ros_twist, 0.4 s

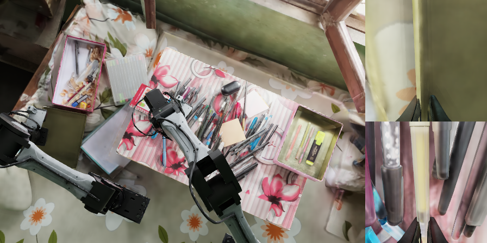R 268 161 14, -1 -1 -100, -12 -99 1, 9. L 74 639 -118, 10 23 -97, 25 -95 -20, 10. Camera 111 49 1126, 18 8 -98, 40 -92 0

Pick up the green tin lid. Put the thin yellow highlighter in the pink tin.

right_twist: {linear: {x: 0.000, y: 0.002, z: 0.029}, angular: {x: -0.02, y: 0.01, z: 0.00}}
right_gripper: {position: 0.000}
left_twist: {linear: {x: -0.006, y: -0.002, z: 0.037}, angular: {x: 0.02, y: 0.00, z: -0.01}}
left_gripper: {position: 0.000}
